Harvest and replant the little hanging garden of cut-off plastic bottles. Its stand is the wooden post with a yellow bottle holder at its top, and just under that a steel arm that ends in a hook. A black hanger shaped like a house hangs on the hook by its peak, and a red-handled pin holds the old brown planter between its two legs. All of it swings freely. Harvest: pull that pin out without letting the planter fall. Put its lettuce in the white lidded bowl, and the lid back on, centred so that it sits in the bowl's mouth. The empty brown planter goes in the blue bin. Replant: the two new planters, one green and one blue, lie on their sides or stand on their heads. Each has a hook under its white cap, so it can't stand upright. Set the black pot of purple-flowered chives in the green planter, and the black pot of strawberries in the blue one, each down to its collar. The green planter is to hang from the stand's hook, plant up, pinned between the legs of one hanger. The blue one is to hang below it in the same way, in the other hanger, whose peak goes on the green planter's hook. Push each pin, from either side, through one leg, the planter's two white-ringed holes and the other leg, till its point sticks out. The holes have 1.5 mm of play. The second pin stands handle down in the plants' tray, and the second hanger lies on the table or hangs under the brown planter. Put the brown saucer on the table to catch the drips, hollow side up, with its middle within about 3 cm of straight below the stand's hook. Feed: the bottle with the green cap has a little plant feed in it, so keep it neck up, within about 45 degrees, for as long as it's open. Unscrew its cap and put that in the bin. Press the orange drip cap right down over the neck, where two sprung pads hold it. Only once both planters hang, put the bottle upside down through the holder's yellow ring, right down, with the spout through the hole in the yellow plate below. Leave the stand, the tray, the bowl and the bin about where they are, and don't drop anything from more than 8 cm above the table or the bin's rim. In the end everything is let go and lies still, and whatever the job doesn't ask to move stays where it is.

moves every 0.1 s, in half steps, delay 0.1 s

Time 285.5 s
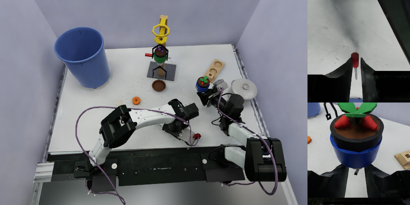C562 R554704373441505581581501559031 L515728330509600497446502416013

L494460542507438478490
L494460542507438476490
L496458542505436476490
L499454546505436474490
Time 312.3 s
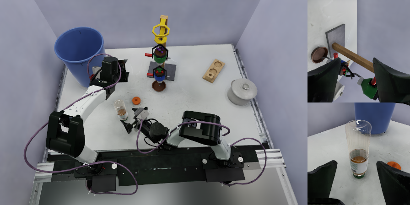C562 R461711344423488563563501577079 L460687400505553585493416553062

L498496502
R500494498 L498504502
R500496498 L498504502
R500496498 L498504502
R500496498 L498504502
R500496498 L498504502
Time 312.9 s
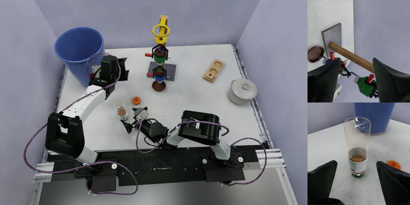C562 R461712345423489563563500577079 L460685400505552585492415552062

R500496498 L500504502
R500496500
R500496498 L500504502
R500496500 L500504502
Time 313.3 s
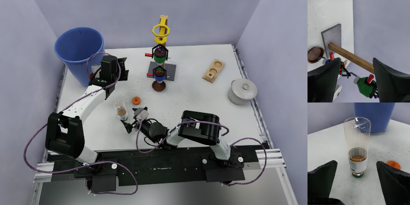C562 R461712345423489563563500577079 L460685401505551586492415552062

R500496500 L500506500
R500496500 L500506500
R500496500 L500506500
R483500515 L500506500
R470504528 L500506500
R468506528 L500506500
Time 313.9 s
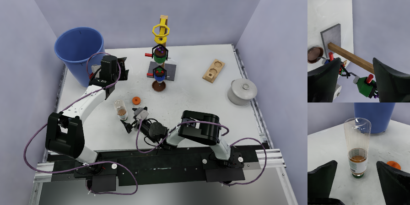C562 R460711345423488563563501577079 L460685401505551586492414551062

R472522532 L502506500
R478530527498500492500 L502506500
R475532525496500492500 L502506500
R481530521496500492500 L502506500
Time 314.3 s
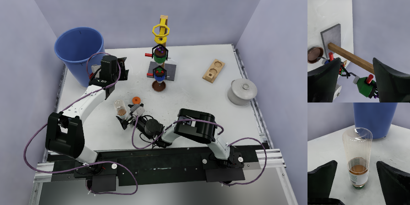C562 R455710349424485563564502577079 L460685401505551586492415551062

R485530517496500492500 L500504500
R487530515496500492500
R487530517496500492500
R487530519496500492500
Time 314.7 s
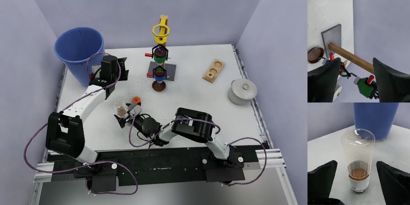C562 R452711351424485563564502577079 L460685401505551586492415552062

R487528519496500492500
R489528517496500492500
R491528514496500492500
R496528508496498492500
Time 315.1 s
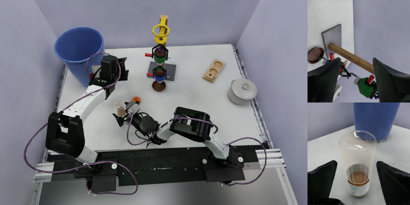C562 R450712353424485563564502577079 L460685401505551586492415552062

R500526506496500492500
R500524506496500492500
R502524506496500494500
R502524508496500494500
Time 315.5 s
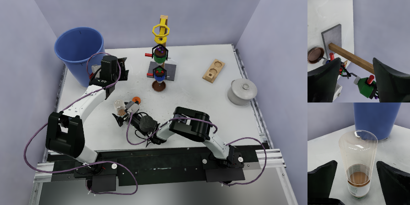C562 R450713353424486563563501577079 L460685401505551586492415552062

R502520506496500494500
R500516504
R498506500
hold
